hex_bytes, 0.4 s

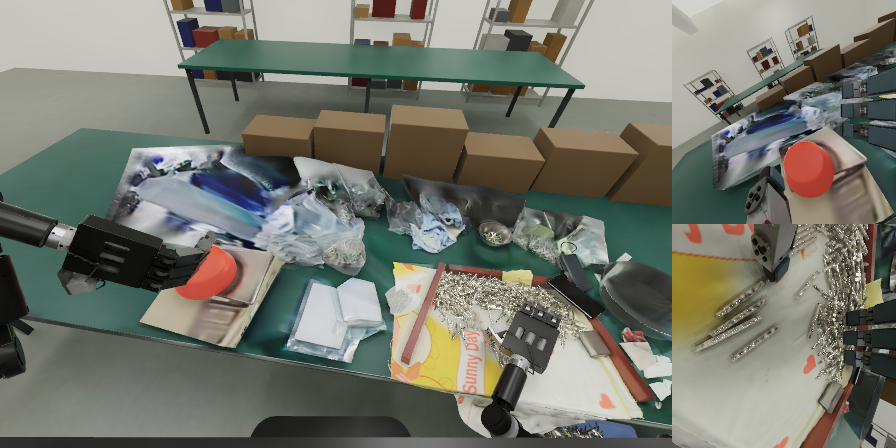R 535 857 399, 14 99 9, -97 16 -19, 114, tips -113 -42 143, -163 -175 128, -136 -195 128, -110 -215 123. L -410 499 435, -30 33 89, 95 2 31, 114, tips -112 41 144, -161 174 129, -136 197 129, -109 215 122. Base. Camera 884, 1 70 72, 100 -1 0

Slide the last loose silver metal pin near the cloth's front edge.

8228057FD800800800000800800800800800800800800800800800800800800800800800800000800800800800800800800800800800800800800800800
